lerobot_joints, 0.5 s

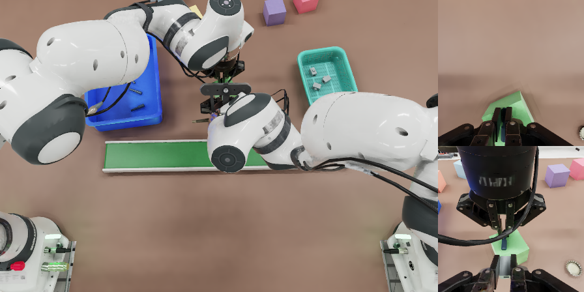R joints 89 29 -28 -118 -70 148 127, 393 -1 114, 74 2 -67, 3 -100 -1, 15. L joints -54 42 6 -90 0 133 -51, 480 9 71, 6 3 -100, 3 -100 -3, 8. Camera -86 0 1038, 34 2 -94, 0 -100 -2
{"right_j1.pos": 88.5, "right_j2.pos": 29.1, "right_j3.pos": -28.5, "right_j4.pos": -117.9, "right_j5.pos": -70.3, "right_j6.pos": 148.2, "right_j7.pos": 126.5, "right_grip.pos": 17, "left_j1.pos": -54.2, "left_j2.pos": 41.7, "left_j3.pos": 6.1, "left_j4.pos": -89.5, "left_j5.pos": -0.3, "left_j6.pos": 132.7, "left_j7.pos": -51.0, "left_grip.pos": 9}

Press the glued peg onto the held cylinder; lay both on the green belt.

{"right_j1.pos": 85.4, "right_j2.pos": 32.9, "right_j3.pos": -28.6, "right_j4.pos": -113.9, "right_j5.pos": -69.7, "right_j6.pos": 150.8, "right_j7.pos": 124.7, "right_grip.pos": 1, "left_j1.pos": -53.6, "left_j2.pos": 41.7, "left_j3.pos": 5.5, "left_j4.pos": -90.7, "left_j5.pos": -1.1, "left_j6.pos": 135.0, "left_j7.pos": -50.3, "left_grip.pos": 0}
